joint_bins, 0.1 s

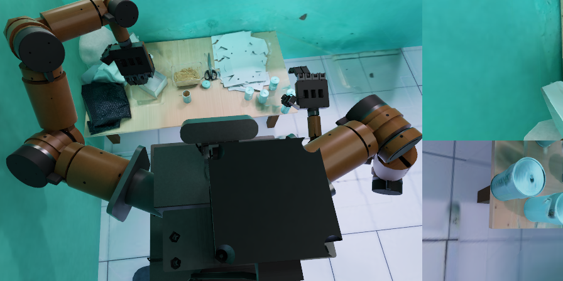R joints 82 -75 43 95 -105 -80 -68, 400 -376 141, 42 22 -88, -76 61 -21, 97, tips -95 -61 159, -137 -164 150, -113 -185 147, -37 -90 42, -19 -109 35. L joints -63 79 -125 79 5 82 130, 531 324 287, 91 18 -38, -18 -66 -73, 128, tips -95 53 164, -162 190 136, -138 213 133, -37 91 42, -19 109 34. Camera -281 27 1224, 39 -2 -92, -8 -100 -2

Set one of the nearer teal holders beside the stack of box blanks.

140 139 130 139 152 160 110 136 128 126 126 136 137 130 136 137 130 128 128 128 128 128 128 128 127 128 136 118 97 113 200 128 130 127 132 124 131 132 124 131 128 128 128 128 128 128
